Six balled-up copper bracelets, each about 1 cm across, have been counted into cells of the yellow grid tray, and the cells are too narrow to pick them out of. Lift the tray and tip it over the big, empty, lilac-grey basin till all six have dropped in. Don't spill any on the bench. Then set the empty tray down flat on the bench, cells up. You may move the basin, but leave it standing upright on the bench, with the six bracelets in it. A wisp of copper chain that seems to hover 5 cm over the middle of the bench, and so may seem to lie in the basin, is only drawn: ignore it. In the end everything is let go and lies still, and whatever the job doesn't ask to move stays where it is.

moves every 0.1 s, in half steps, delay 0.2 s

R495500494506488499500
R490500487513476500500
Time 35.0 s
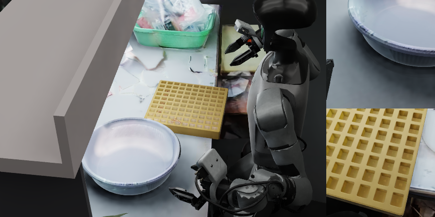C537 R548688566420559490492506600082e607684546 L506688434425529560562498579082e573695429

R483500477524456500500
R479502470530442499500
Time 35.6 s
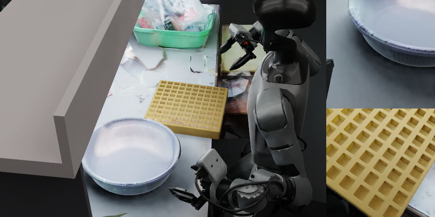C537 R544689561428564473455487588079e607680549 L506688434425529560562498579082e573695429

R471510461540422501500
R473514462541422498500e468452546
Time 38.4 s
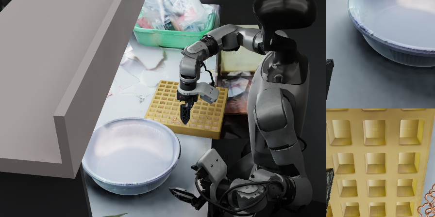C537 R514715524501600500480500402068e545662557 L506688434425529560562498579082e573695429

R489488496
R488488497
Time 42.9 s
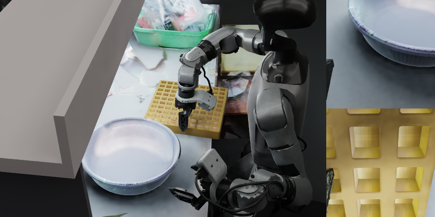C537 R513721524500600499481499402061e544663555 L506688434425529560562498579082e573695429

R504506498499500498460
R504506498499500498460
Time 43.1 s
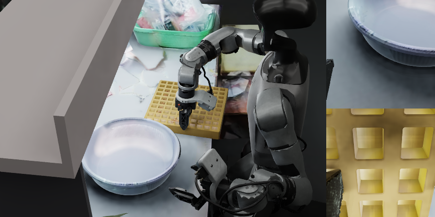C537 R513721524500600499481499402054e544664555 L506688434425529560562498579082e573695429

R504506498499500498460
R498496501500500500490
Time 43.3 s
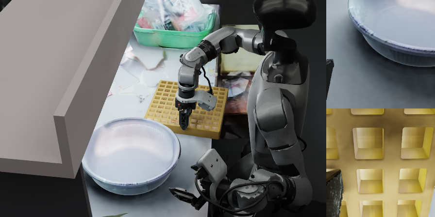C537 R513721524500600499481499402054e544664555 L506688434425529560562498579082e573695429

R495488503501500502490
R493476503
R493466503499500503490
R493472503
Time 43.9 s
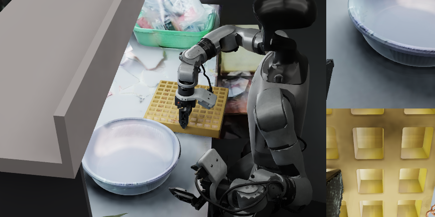C537 R513719523501600497480497402054e544662555 L506688434425529560562498579082e573695429

R493464503496500506490
R493474503
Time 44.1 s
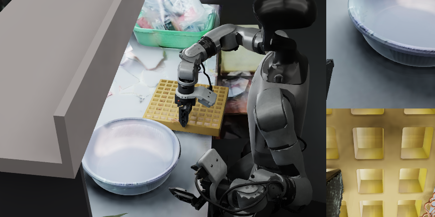C537 R513717524500600495480495402054e544661556 L506688434425529560562498579082e573695429

R493484503
R492488506
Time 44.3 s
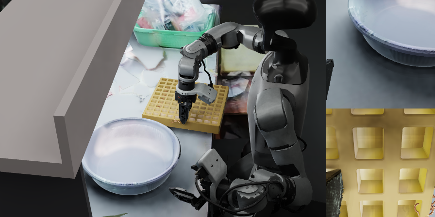C537 R513715524499600493479493402054e545660557 L506688434425529560562498579082e573695429

R492488506
R492488506
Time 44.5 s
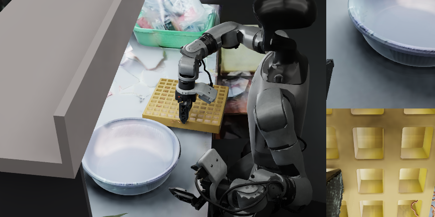C537 R513715523499600493480493402054e545660557 L506688434425529560562498579082e573695429

R492488506
R492488506
R492488506
R492488506
R494492505
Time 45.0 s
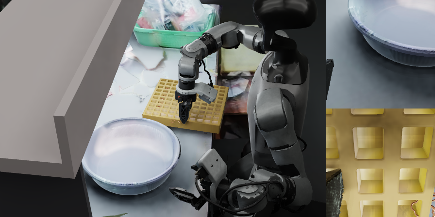C537 R513714523499600493480493402054e545660557 L506688434425529560562498579082e573695429

R497496503
hold
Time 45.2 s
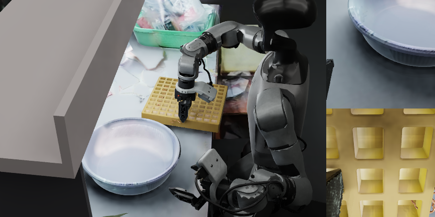C537 R512714524498600494480494402054e545660557 L506688434425529560562498579082e573695429

hold
hold
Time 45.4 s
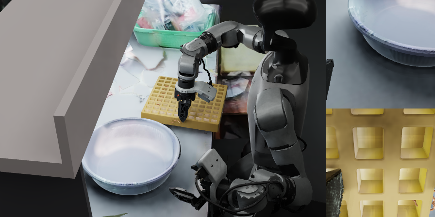C537 R512713524498600494480494402054e545659557 L506688434425529560562498579082e573695429

hold
R503482501496502500490
R508466503492504497490
R503440497483508501490
R496426486475512503490
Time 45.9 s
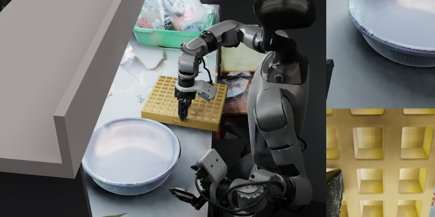C537 R512712525498600493479493403054e546659558 L506688434425529560562498579082e573695429

R485406472467518509490
R478394462462520509490
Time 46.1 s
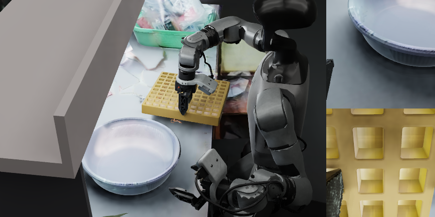C537 R512706525497599489476488404054e547656559 L506688434425529560562498579082e573695429

R469384448458524513490
R461382439456524514490
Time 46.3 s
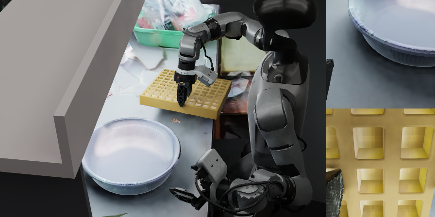C537 R511698523493598480471479406054e549653560 L506688434425529560562498579082e573695429

R453384432455528517490
R448388425454526519490
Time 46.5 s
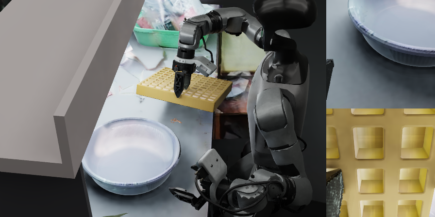C537 R508688519488595471466468411054e549649560 L506688434425529560562498579082e573695429

R442394419455528521490
R439396416456528523490
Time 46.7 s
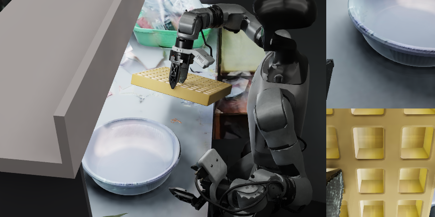C537 R503676513478589459461454421054e548646559 L506688434425529560562498579082e573695429

R434400416457530527490
R432404415458532528490
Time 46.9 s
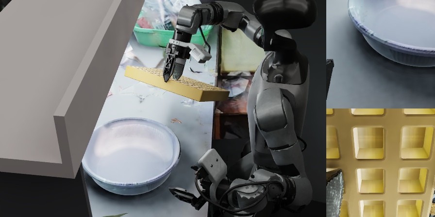C537 R499670507472584453459446427054e546645557 L506688434425529560562498579082e573695429

R430410416458532533490
R427412419460534536490
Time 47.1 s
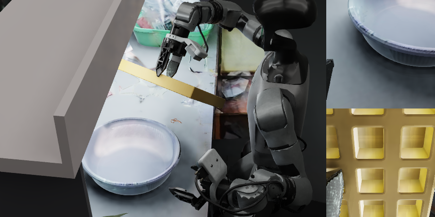C537 R495662499463576447457435437054e543643554 L506688434425529560562498579082e573695429

R427420424460534543490
R428424425459534545490e459512440
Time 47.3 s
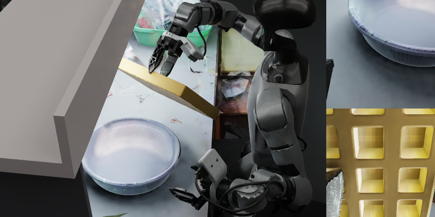C537 R488654489450565443458424451054e539641549 L506688434425529560562498579082e573695429

R434434434461534549490e461524439
R440436442461534553490
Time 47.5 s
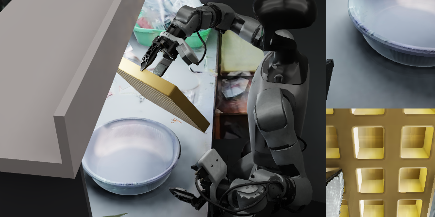C537 R485651483442556442461417459054e536641545 L506688434425529560562498579082e573695429

R452440458460530561490
R466452470461526562490
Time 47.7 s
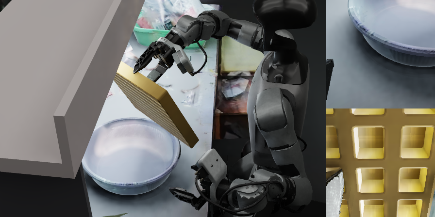C537 R480647474429540442470408474054e532644537 L506688434425529560562498579082e573695429

R486466484461520564490
R501466493462516566490
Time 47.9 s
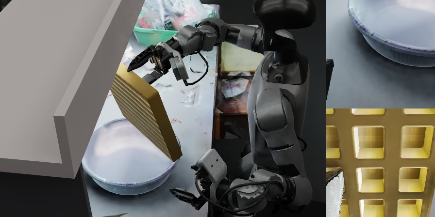C537 R477645471422528444478404483054e531647534 L506688434425529560562498579082e573695429

R518466501462508571490
R531470505463504572490
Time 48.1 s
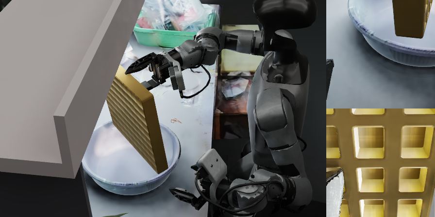C537 R476647469416507447494400496054e530655531 L506688434425529560562498579082e573695429

R545478508465500571490
R554484508465496571490
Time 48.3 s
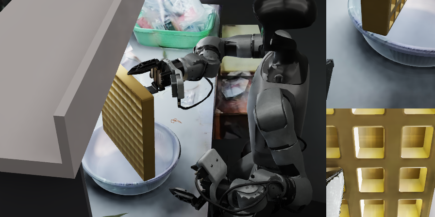C537 R476648470414490450509401506054e530662531 L506688434425529560562498579082e573695429

R563490508467494571490
R567498506468494568490
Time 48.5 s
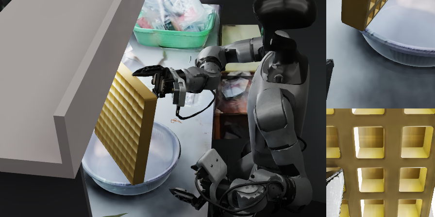C537 R478650471415477452520403512054e532668531 L506688434425529560562498579082e573695429

R568502508469494565490
R569502506468492564490
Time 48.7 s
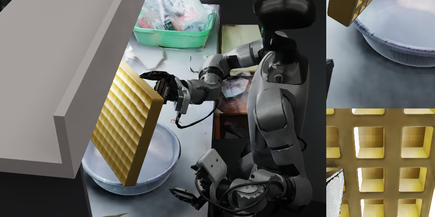C537 R481653473420461455534408520054e535675531 L506688434425529560562498579082e573695429

R569492506469492561490
R565486507470492558490
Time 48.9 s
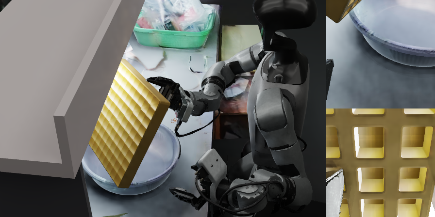C537 R484656475426447459546415526054e538680530 L506688434425529560562498579082e573695429

R562472506472492553490
R560466505473492550490
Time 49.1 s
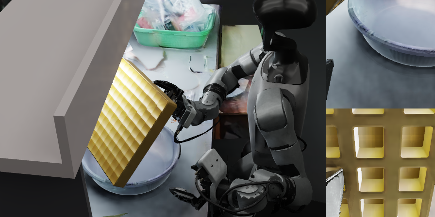C537 R487658476434434463557424532054e540684528 L506688434425529560562498579082e573695429

R554462506476492542490
R549462506477494537490
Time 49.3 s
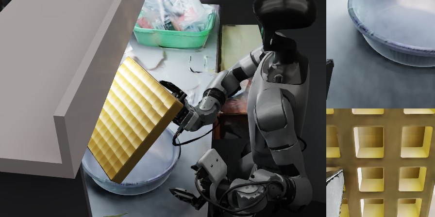C537 R490656477445423468567436538054e541685526 L506688434425529560562498579082e573695429

R538472502483494525490
R534476497487494519490
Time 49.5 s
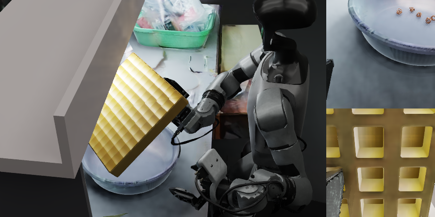C537 R492655478450419470571442540054e541685525 L506688434425529560562498579082e573695429

R524488491497492508490
R517496485502492499490
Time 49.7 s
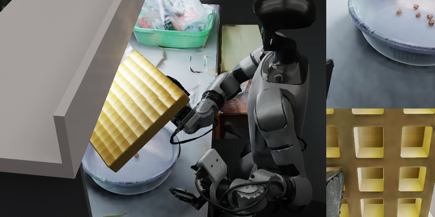C537 R492654478453416473573445541054e541685524 L506688434425529560562498579082e573695429

R508500479511494486490
R503500472516494477490
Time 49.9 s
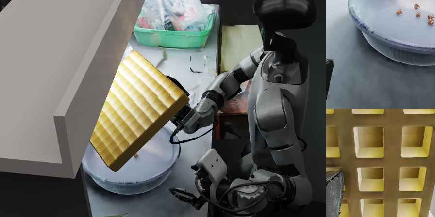C537 R491654479450418471571442540054e541685525 L506688434425529560562498579082e573695429

R493480470519494469490
R489458467520494467490
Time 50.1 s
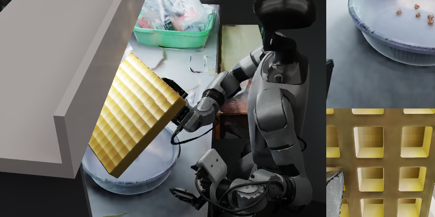C537 R490656477444424467566435537054e541685527 L506688434425529560562498579082e573695429

R487434468520496467490e472458511
R485426472521498464490e466444503
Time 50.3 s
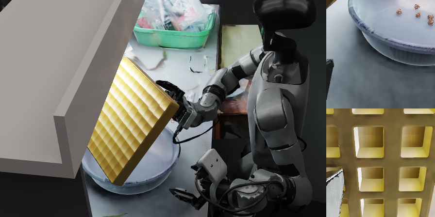C537 R486657476434436461556423530054e540683529 L506688434425529560562498579082e573695429

R479426479521500464490
R475426485520502467490
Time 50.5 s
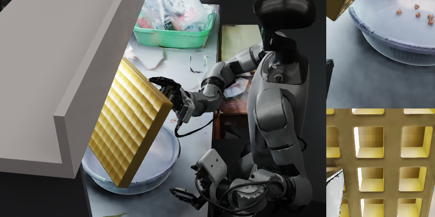C537 R483654472425452454543412522054e537678530 L506688434425529560562498579082e573695429

R473444490519502460490
R473458495520502458490
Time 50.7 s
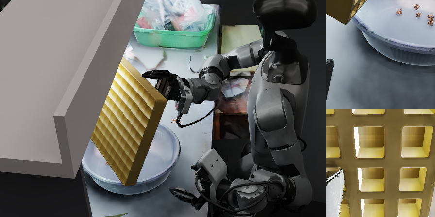C537 R481648470420467450530406514054e533671530 L506688434425529560562498579082e573695429

R481466507522500457490
R484470512523496459490
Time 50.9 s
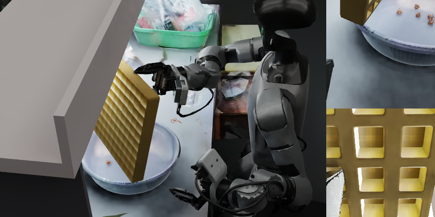C537 R478646469416485449515401504054e531663530 L506688434425529560562498579082e573695429

R495480527524490458490
R505488535525484460490
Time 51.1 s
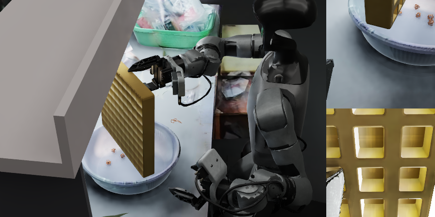C537 R476645469415504448498400495054e530656531 L506688434425529560562498579082e573695429

R523498549524478462490
R535508556525474464490
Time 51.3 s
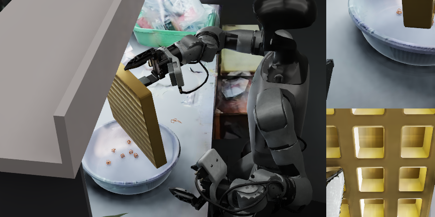C537 R476645474420528447479404482054e531649535 L506688434425529560562498579082e573695429

R548522566526470466490
R556532569527466468490
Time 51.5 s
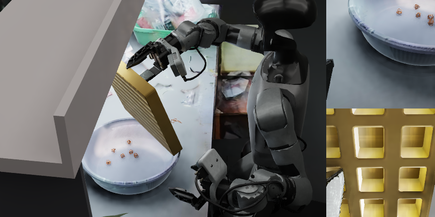C537 R478647478426540445470408474054e532646538 L506688434425529560562498579082e573695429

R562546571528466469490
R562560572529466471490
